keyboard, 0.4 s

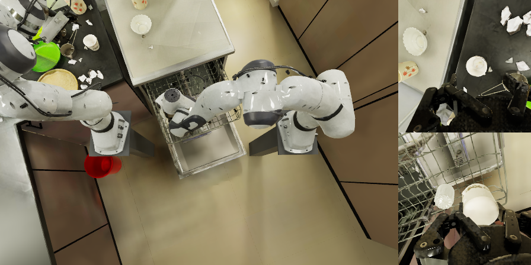R -154 1248 309, -13 99 -7, 3 -7 -100, 62. L -580 952 659, 27 94 18, -72 33 -61, 88. Camera 1129, 0 98 18, 100 0 0

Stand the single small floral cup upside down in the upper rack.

R> a12 f54 s14 i4 q1 l1 x40 L> a18 f38 k1 j4 x1
